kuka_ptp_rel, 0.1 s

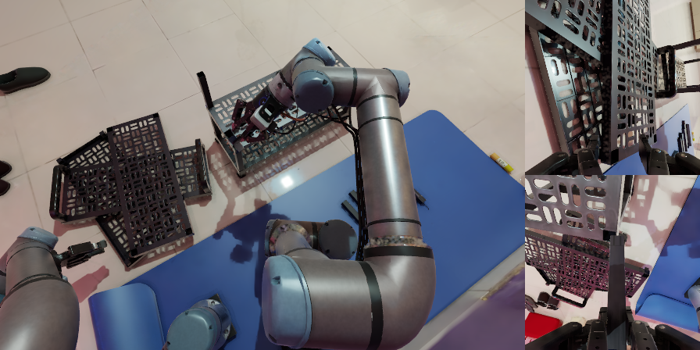R joints 55 -111 111 -65 -49 -141, 375 -110 357, 10 73 -67, -98 -4 -20, 22. L joints 122 -73 112 -96 -135 232, 369 403 123, 3 -81 -59, -9 -59 80, 48. Camera -2 24 1003, 34 -20 -92, -51 -86 0

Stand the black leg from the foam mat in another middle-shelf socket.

R: PTP_REL {A1 0.07, A2 -0.07, A3 0.08, A4 -0.29, A5 0.01, A6 0.09}
R: GRIP(0.4)
L: GRIP(48.6)
